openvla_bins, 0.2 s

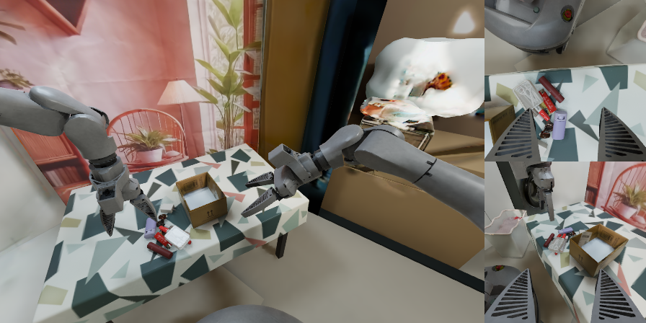R 15 119 627, -77 48 42, 11 -56 82, 118. L -342 200 617, 0 83 55, -92 22 -34, 119. Base. Head 0 33. Camera 658, 0 -83 -56

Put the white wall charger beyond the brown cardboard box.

128 128 128 128 128 128 252 128 128 128 128 128 128 253 135 131 126 128 128
